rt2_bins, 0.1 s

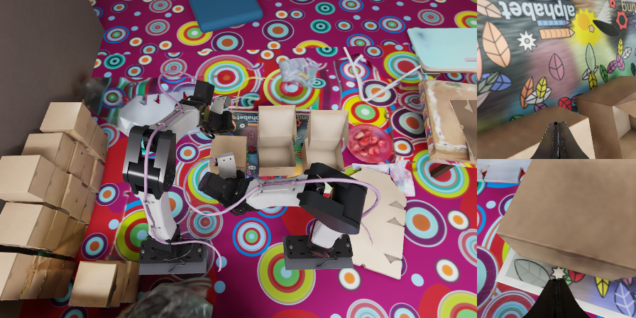R 235 54 85, 73 14 -67, 19 -98 0, 0. L 408 33 107, 25 -56 -79, -25 -83 51, 0. Camera -138 8 919, 46 0 -89, -3 -100 -2

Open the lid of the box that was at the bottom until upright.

0 128 128 127 128 128 128 255 128 128 128 128 128 128 255
